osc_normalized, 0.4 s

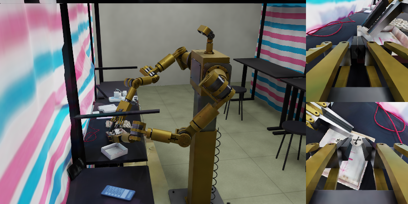R 617 93 38, 47 47 -75, 73 -68 3, 23. L 628 147 25, 41 -83 -38, -89 -45 1, 1. Camera 517 1775 860, -10 -93 -34, -99 11 0

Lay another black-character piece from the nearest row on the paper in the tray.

[-0.003, 0.003, -0.040, 0.012, 0.000, -0.001, 0.20, 0.000, 0.000, 0.000, 0.000, 0.000, 0.000, 1.00]
